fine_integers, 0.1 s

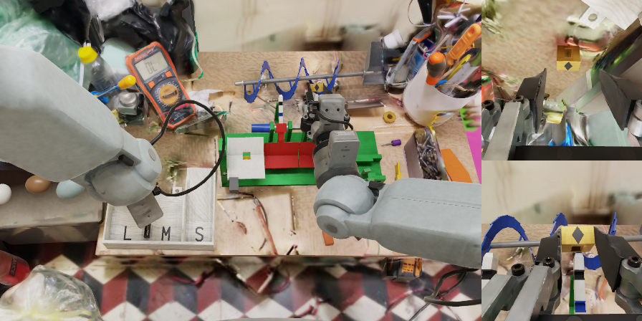R 621 -103 132, 97 4 -25, 4 -100 1, 27. L 468 287 64, 43 25 -87, -50 87 0, 47. Camera 103 46 844, 44 1 -90, 1 -100 -1
62074,-10342,13162,-24625,-586,-19155,2691,46801,28682,6410,-6830,25394,1804,4657

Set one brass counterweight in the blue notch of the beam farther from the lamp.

61952,-10354,13189,-24573,-566,-19216,0,46816,28694,6408,-6830,25394,1808,4748
